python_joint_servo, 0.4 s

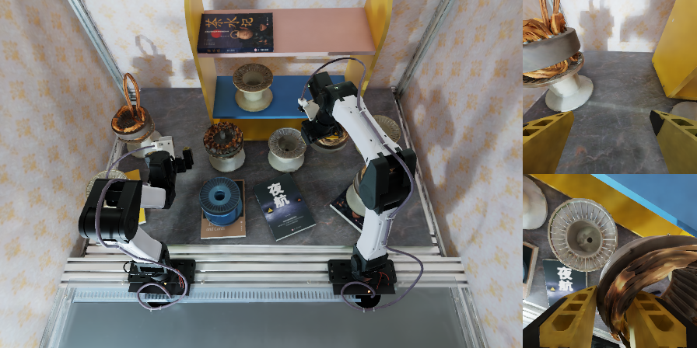R joints 18 109 105 -73 -2 -8, 383 -169 174, 18 10 -98, 44 -90 -1, 30. L joints 0 90 22 46 -11 -4, 388 316 88, 91 15 -38, 16 -99 -1, 93. Camera -177 -13 949, 48 1 -87, 0 -100 -1
right.servo_j([0.318, 1.904, 1.825, -1.279, -0.031, -0.135])
right.gripper.move(0.030)
left.servo_j([0.001, 1.573, 0.383, 0.801, -0.196, -0.063])
left.gripper.move(0.093)

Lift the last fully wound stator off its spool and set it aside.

right.servo_j([0.218, 1.855, 1.545, -1.076, -0.032, -0.143])
right.gripper.move(0.000)
